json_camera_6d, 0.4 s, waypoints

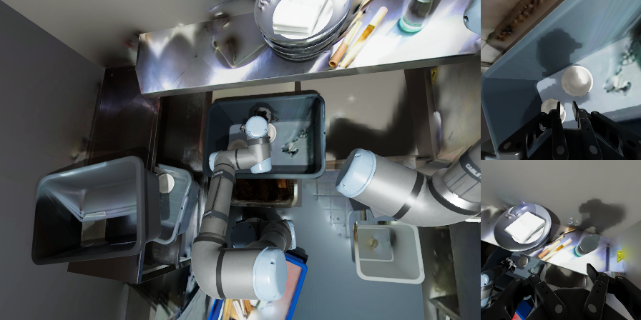R 372 -362 486, 12 -27 96, 92 -32 -21, 87. L 66 -116 1123, 4 -1 100, 90 43 -3, 30. Camera 1206, -29 -21 -93
{"right": {"position": [0.372, -0.362, 0.486], "rotation": [-0.365, -0.907, -0.210, 0.923, -0.323, -0.209], "gripper": 0.087}, "left": {"position": [0.066, -0.116, 1.123], "rotation": [0.434, -0.901, -0.026, 0.900, 0.434, -0.027], "gripper": 0.030}}

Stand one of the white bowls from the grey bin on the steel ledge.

{"right": {"position": [0.372, -0.362, 0.486], "rotation": [-0.365, -0.907, -0.210, 0.923, -0.323, -0.209], "gripper": 0.088}, "left": {"position": [0.134, -0.116, 1.147], "rotation": [0.532, -0.846, 0.033, 0.844, 0.533, 0.061], "gripper": 0.030}}
